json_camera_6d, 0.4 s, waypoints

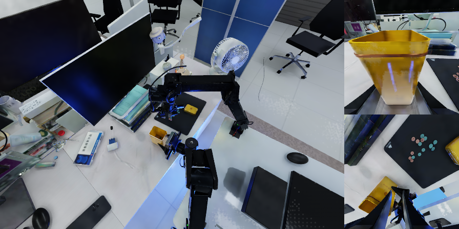R -29 13 699, -10 53 84, 96 -18 22, 23. L -57 147 727, -88 -30 36, 45 -76 47, 58. Camera 735, 0 -52 -85
{"right": {"position": [-0.029, 0.013, 0.699], "rotation": [-0.266, -0.832, 0.487, 0.959, -0.177, 0.222], "gripper": 0.023}, "left": {"position": [-0.057, 0.147, 0.727], "rotation": [-0.131, -0.576, -0.807, 0.451, -0.759, 0.469], "gripper": 0.058}}

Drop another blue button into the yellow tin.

{"right": {"position": [-0.009, -0.001, 0.754], "rotation": [-0.117, -0.839, 0.531, 0.993, -0.112, 0.042], "gripper": 0.024}, "left": {"position": [-0.056, 0.149, 0.733], "rotation": [-0.129, -0.598, -0.791, 0.466, -0.741, 0.484], "gripper": 0.018}}
